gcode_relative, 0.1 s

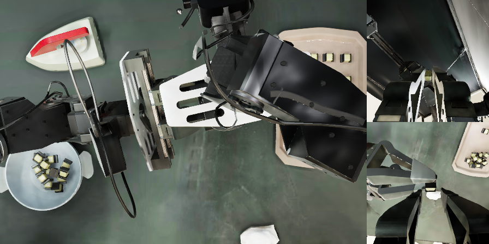R 205 -51 270, 0 0 -100, 21 -98 0, 29. L 214 -44 247, 4 -96 28, 86 17 48, 17. Camera 145 7 861, 7 0 -100, -1 -100 0

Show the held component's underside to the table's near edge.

T1 G91 G1 X0.0 Y0.0 Z0.0 A0.0 B0.0 C0.0 S29.9
T2 G91 G1 X0.0 Y0.0 Z0.0 A0.0 B0.0 C0.0 S1.5
